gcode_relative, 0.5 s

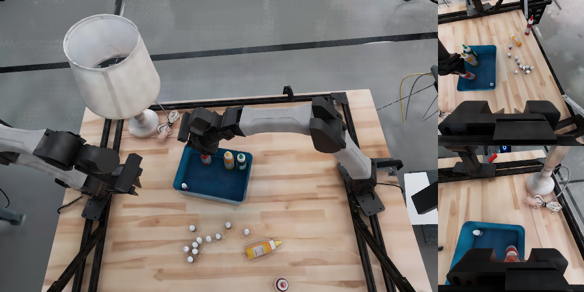R 120 69 96, 9 59 -81, 99 -14 1, 19. L -57 252 222, -16 -55 -82, -96 26 1, 22. Camera -315 -61 1001, 45 8 -89, 0 -100 -9

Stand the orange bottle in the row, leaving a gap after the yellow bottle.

T1 G91 G1 X-2.0 Y-2.1 Z4.3 A0.2 B0.1 C0.1 S60.9
T2 G91 G1 X0.0 Y0.0 Z0.0 A0.0 B0.0 C0.0 S22.2
